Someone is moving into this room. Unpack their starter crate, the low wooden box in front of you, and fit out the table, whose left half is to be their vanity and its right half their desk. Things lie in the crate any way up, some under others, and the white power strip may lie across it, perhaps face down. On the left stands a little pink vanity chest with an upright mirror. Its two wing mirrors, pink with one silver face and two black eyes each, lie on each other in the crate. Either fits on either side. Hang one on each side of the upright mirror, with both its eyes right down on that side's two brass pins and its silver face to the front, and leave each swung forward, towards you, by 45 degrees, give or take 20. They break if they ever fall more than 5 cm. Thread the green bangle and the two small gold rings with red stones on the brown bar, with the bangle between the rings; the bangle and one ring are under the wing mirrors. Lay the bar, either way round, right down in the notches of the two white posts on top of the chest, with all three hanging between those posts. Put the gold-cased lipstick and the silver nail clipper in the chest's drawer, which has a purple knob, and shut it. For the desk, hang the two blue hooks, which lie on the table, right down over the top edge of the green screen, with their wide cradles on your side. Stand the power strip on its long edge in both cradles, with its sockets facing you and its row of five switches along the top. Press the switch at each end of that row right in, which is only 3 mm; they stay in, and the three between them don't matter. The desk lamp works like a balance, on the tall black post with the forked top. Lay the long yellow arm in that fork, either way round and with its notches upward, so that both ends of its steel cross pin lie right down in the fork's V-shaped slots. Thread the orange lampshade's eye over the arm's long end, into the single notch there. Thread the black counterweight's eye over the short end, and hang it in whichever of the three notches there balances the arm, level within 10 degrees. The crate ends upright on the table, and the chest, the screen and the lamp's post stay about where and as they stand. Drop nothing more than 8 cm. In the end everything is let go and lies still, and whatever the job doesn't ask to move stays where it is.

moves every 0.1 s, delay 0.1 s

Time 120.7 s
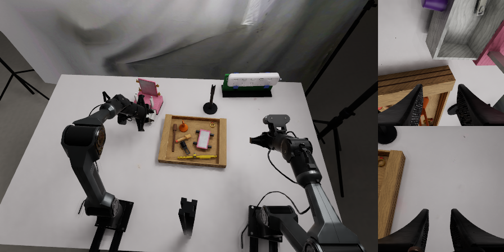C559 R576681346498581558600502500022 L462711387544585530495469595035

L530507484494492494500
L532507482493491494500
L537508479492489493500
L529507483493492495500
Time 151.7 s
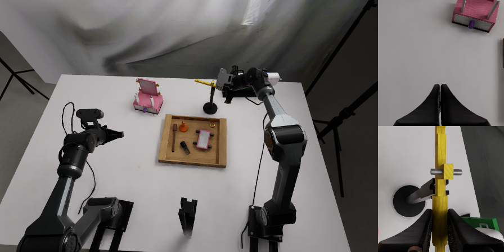C559 R539686412459578547524460588015 L425677350497578563600500504000

R502496503
R502495502
R501495501
R501495501
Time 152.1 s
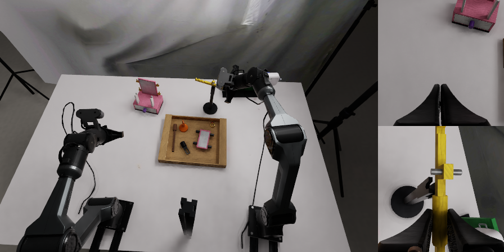C559 R540686413458578547525460588015 L425677350497578563600500504000

R502495501
R502496501
R501497501
R500498500
R500498500
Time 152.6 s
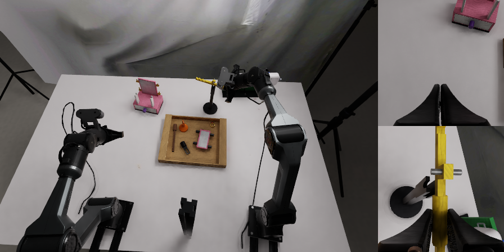C559 R540686413458577547526460588015 L425677350497578563600500504000

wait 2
R500501499501501499490
R501503499501502499490
R501504500
R500504500
R499503501
R499503501
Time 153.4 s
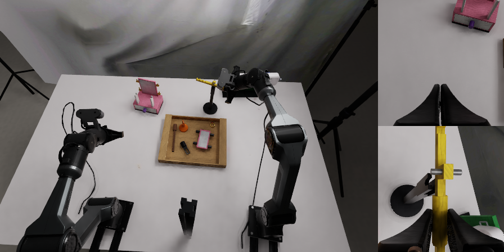C559 R541687413458578547527461588015 L425677350497578563600500504000

R498502499
R498501498
R498501498
R498501498
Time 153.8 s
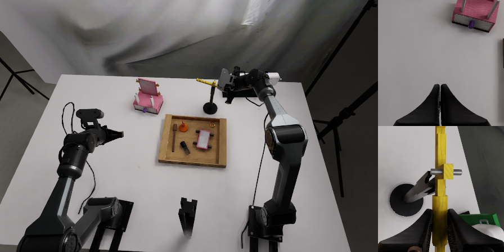C559 R541688412459578548527460588015 L425677350497578563600500504000

R498501499
R498501500
R498500501
R498499500
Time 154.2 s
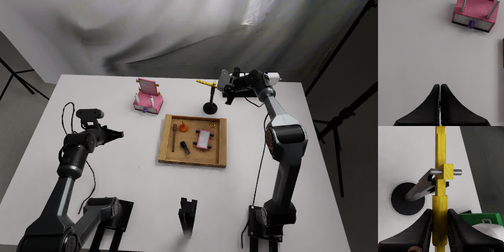C559 R541689412459578548527460588015 L425677350497578563600500504000

R498499500
R497499500
R497499500
R498498500
R498499500
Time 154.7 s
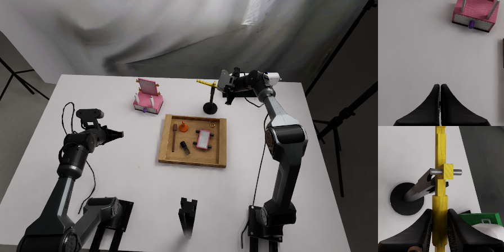C559 R541689412459578548527460587015 L425677350497578563600500504000

hold
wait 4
R500502500
R500503501
R499505501
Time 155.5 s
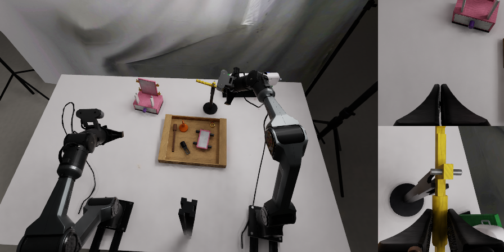C559 R541689412459577549527459587015 L425677350497578563600500504000

R499505501
R500507501498499500490
R500508501496499501490
R500509500494499501490
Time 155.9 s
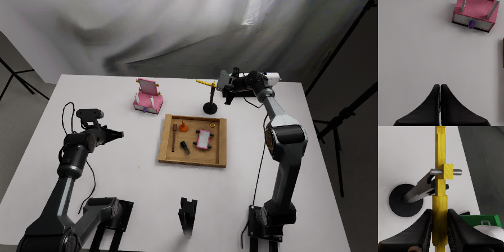C559 R540689413459577549527459587015 L425677350497578563600500504000

R500511499492499501490
R501512499491500501490
R503512499491500501490
R504513499491500501490
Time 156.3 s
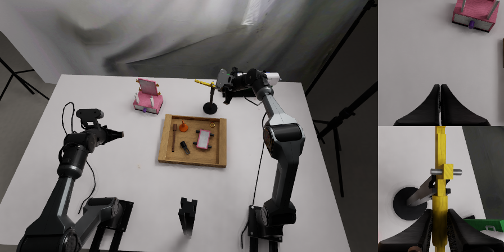C559 R539690413457578545527464589015 L425677350497578563600500504000

R505514498491500500490
R505513498493500500490
R504511499495501499490
R504509499496500499490
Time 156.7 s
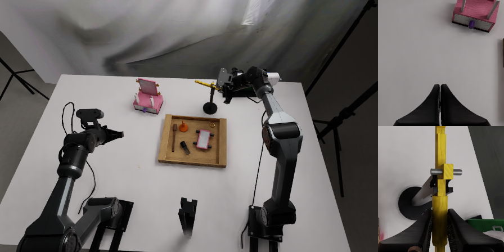C559 R539691413456580540527469591015 L425677350497578563600500504000

R504508499496500499490
R504508499497500499490
R504508498
R504507499
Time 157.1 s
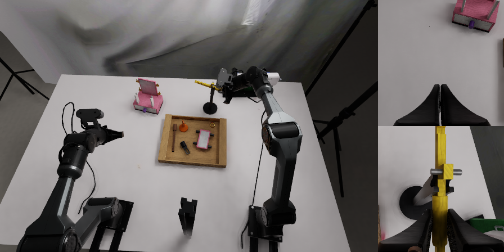C559 R539692413456581539527470592015 L425677350497578563600500504000

R503506499
R503504499
hold
hold
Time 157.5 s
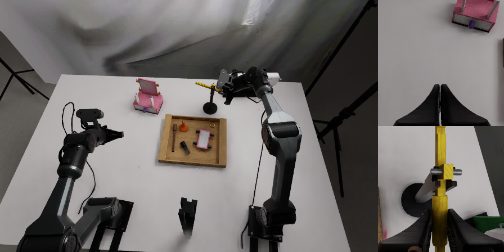C559 R540694412456582537527472592015 L425677350497578563600500504000

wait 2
R500501500499500500490
R500504500
R500506500498500501490
R500508500497500501490
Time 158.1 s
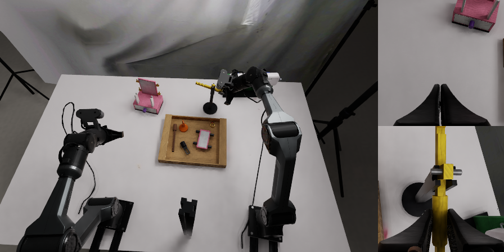C559 R540694412456582537527473592015 L425677350497578563600500504000

R499509500496500501490
R498508500496500501490
R498505500
R498502500
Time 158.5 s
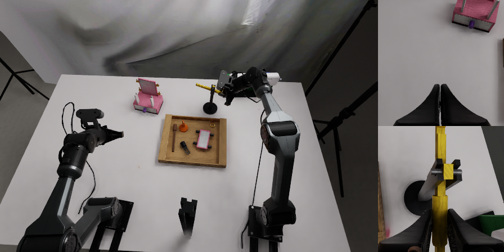C559 R540697412456583534527477593015 L425677350497578563600500504000

hold
hold
hold
R499500500500500501516
R499500500500500501516
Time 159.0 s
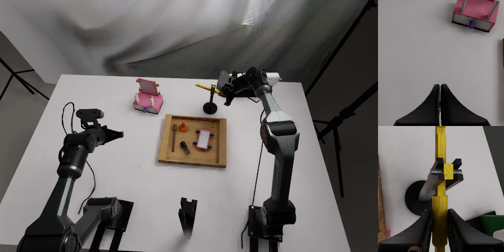C559 R540697412456583533527477593016 L425677350497578563600500504000

R499500500500500500512
hold
hold
hold
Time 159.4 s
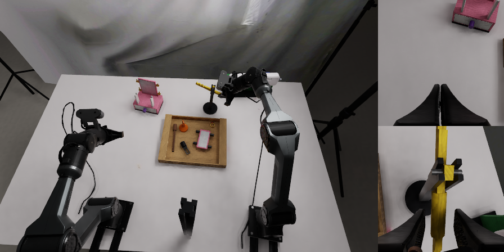C559 R540697412456583533527477593030 L425677350497578563600500504000

hold
R501497499
R503493498
R509483493
R515472490
R515471491
R512477493
